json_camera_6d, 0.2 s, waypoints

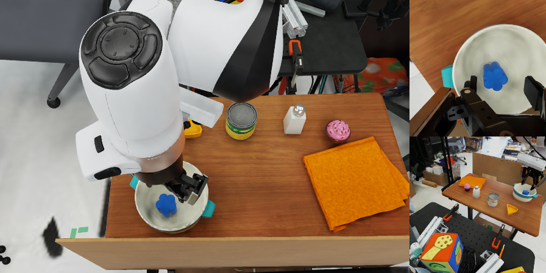R -65 90 582, 3 47 88, 90 37 -23, 59. Camera 645, -2 -46 -89
{"arm": {"position": [-0.065, 0.090, 0.582], "rotation": [0.435, -0.799, 0.416, 0.900, 0.373, -0.226], "gripper": 0.059}}

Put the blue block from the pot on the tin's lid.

{"arm": {"position": [-0.072, 0.101, 0.574], "rotation": [0.429, -0.808, 0.403, 0.903, 0.373, -0.212], "gripper": 0.059}}
